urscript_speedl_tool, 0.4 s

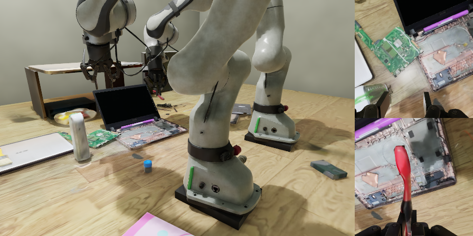R -94 241 1093, 12 90 -41, 95 1 31, 11. L -279 158 851, -7 95 32, 97 -2 26, 50. Camera 437, 0 32 95, 100 0 0

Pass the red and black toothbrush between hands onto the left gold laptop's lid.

speedl(in_tool([-0.111, -0.083, -0.007, 0.08, 0.00, 0.17]), a=5) # right
rq_move(255) # right
speedl(in_tool([0.012, 0.142, -0.008, -0.04, 0.01, 0.14]), a=5) # left
rq_move(110) # left
